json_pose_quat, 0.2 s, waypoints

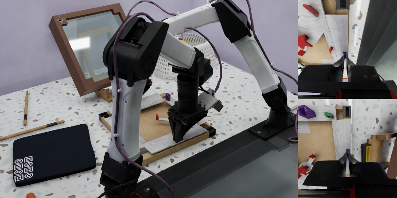R 363 22 50, 4 51 -86, 100 -4 2, 7. L 100 37 46, 0 -8 -100, -100 3 0, 7. Camera -515 570 654, 71 -49 -51, -57 -82 0
{"right": {"position": [0.363, 0.022, 0.050], "rotation": [0.177, -0.693, -0.669, -0.200], "gripper": 0.007}, "left": {"position": [0.100, 0.037, 0.046], "rotation": [0.026, 0.697, -0.716, 0.028], "gripper": 0.007}}

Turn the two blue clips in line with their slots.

{"right": {"position": [0.362, 0.018, 0.046], "rotation": [0.184, -0.679, -0.686, -0.186], "gripper": 0.000}, "left": {"position": [0.098, 0.033, 0.044], "rotation": [0.031, 0.679, -0.733, 0.025], "gripper": 0.000}}
